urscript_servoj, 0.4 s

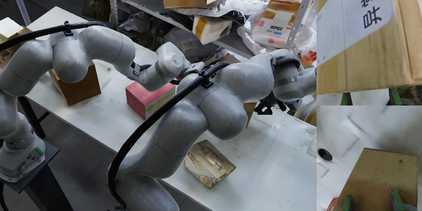R joints -15 35 -9 -89 37 107 8, 643 -430 144, 2 54 -84, -72 -58 -39, 51. L joints -40 44 0 -86 -79 137 56, 544 -306 139, -6 -82 -57, -55 -45 71, 51. Camera -303 -552 1260, 51 32 -79, 54 -84 0
servoj([-0.2595, 0.6105, -0.1498, -1.5614, 0.6484, 1.8701, 0.1456]) # right
rq_move(106) # right
servoj([-0.7058, 0.7671, 0.0048, -1.4999, -1.3850, 2.3988, 0.9756]) # left
rq_move(106) # left

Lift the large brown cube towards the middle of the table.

servoj([-0.2210, 0.4312, -0.1348, -1.8316, 0.6740, 1.9174, 0.1407]) # right
rq_move(107) # right
servoj([-0.6729, 0.6282, -0.0235, -1.6982, -1.4469, 2.3940, 1.0854]) # left
